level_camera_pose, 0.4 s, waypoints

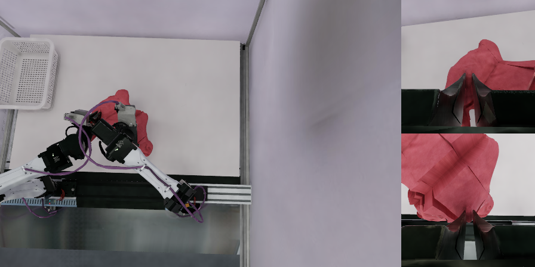R -270 1007 176, -3 86 50, 100 4 -2, 9. L -407 993 267, 19 22 96, 98 0 -19, 9. Camera 1255, 0 98 18, 100 0 0
R433752294497586550600504498009 L398748317519522596598500481009

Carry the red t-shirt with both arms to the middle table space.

R423762298503589545600498497000 L384762321516531594599501483000
